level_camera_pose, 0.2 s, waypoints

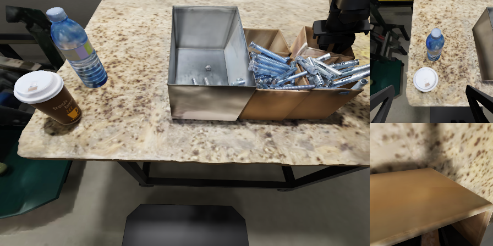R 407 293 402, 31 95 -10, 88 -32 -34, 19. L -274 85 207, 1 76 65, 100 0 -1, 99. Base. Camera 358, 2 85 52, 100 -2 0
R602573351531595490588468466019 L431521302501576565600500499099 B500500500

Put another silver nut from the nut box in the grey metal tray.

R602575351531595490588468466019
